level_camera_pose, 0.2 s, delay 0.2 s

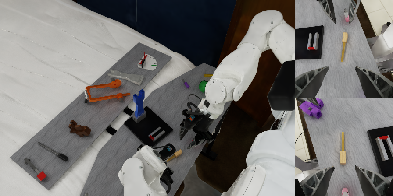R 148 831 460, -38 89 -25, -55 0 84, 46. L 44 799 360, 25 87 44, 65 19 -74, 50. Camera 1038, 0 78 63, 100 0 0
R537708365462589475445500584046 L511700340525587544565519426050

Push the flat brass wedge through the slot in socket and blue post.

R533718362461589475446500584026 L511700340525587544565519426049
